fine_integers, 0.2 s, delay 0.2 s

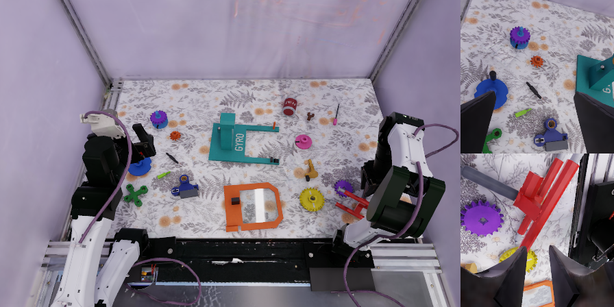R 174 -394 129, -29 -19 -94, -96 2 29, 26. L 258 299 280, 95 3 -30, 10 -97 22, 84. Camera -194 15 965, 51 2 -86, 1 -100 -1
17441,-39441,12888,19797,-19712,-1006,2647,25818,29898,27984,24234,3167,17830,8440

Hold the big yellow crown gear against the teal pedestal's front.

19219,-36156,12886,23903,-15864,-1445,5570,25820,29899,28008,24228,3164,17840,8440
